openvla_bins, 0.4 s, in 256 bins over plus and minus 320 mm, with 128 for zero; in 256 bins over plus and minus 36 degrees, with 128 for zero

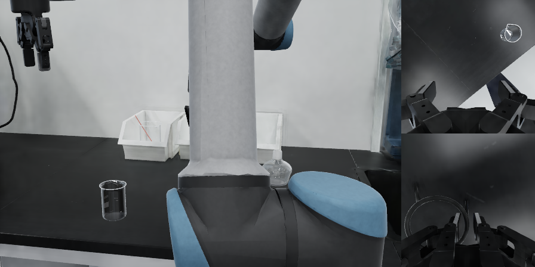R -1 7 1127, -6 99 14, -48 10 -87, 18. L -343 -142 940, 1 96 27, 62 21 -76, 85. Camera 411, 0 -97 -25

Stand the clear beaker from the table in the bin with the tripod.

128 122 126 128 128 128 216 128 128 128 128 128 128 255
